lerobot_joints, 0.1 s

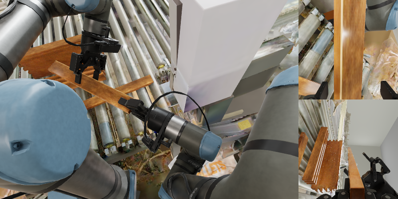R joints -18 -118 -135 72 92 -94, 297 211 242, 26 97 0, -6 2 100, 17. L joints -74 -96 -93 -120 112 114, 350 374 250, -68 18 -71, -69 18 71, 81. Camera 67 -10 743, 45 24 -86, 27 -96 -13
{"right_j1.pos": -18.2, "right_j2.pos": -118.0, "right_j3.pos": -135.0, "right_j4.pos": 72.1, "right_j5.pos": 91.7, "right_j6.pos": -93.5, "right_grip.pos": 19, "left_j1.pos": -73.8, "left_j2.pos": -96.5, "left_j3.pos": -92.7, "left_j4.pos": -119.8, "left_j5.pos": 112.2, "left_j6.pos": 113.6, "left_grip.pos": 93}

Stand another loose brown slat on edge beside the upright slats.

{"right_j1.pos": -18.1, "right_j2.pos": -118.5, "right_j3.pos": -134.8, "right_j4.pos": 73.1, "right_j5.pos": 91.4, "right_j6.pos": -111.3, "right_grip.pos": 0, "left_j1.pos": -74.9, "left_j2.pos": -100.3, "left_j3.pos": -90.0, "left_j4.pos": -124.6, "left_j5.pos": 113.5, "left_j6.pos": 110.7, "left_grip.pos": 46}
